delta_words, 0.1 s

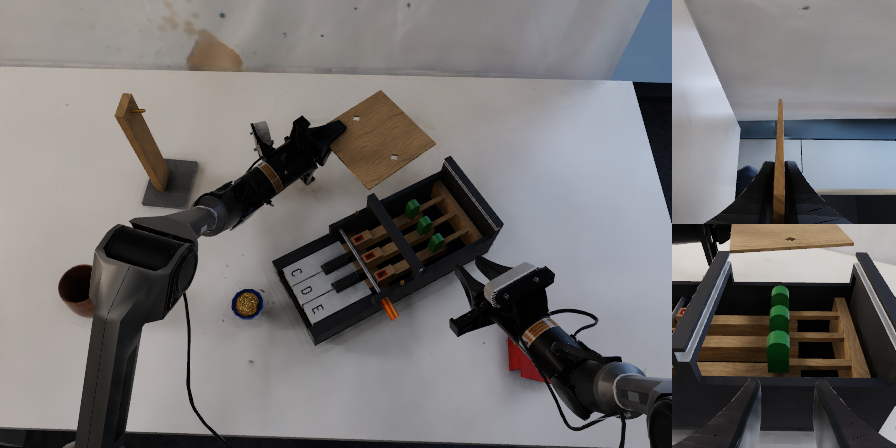R 199 752 315, -45 35 82, 88 0 48, 28. L -1 752 568, 76 -1 65, -1 -100 -1, 4. Camera 875, 0 89 46, 100 0 0

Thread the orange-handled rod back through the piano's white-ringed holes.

R tipaway 0 open 1 L right 7 near 6 cw 1 close 4
